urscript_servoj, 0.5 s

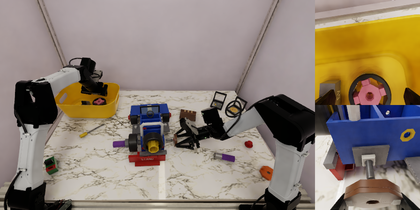R joints 27 111 47 19 -60 -34, 284 -99 54, -6 93 -35, 99 3 -10, 58. L joints -8 133 120 -46 -1 1, 574 340 108, 53 -2 -85, -11 -99 -5, 90. Camera -161 -1 647, 76 0 -65, 0 -100 1
servoj([0.4676, 1.9343, 0.8234, 0.3331, -1.0512, -0.5974]) # right
rq_move(100) # right
servoj([-0.1319, 2.3157, 2.0911, -0.7959, -0.0241, 0.0194]) # left
rq_move(12) # left

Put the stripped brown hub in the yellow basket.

servoj([0.4459, 1.8969, 0.7988, 0.2918, -1.0806, -0.6354]) # right
rq_move(210) # right
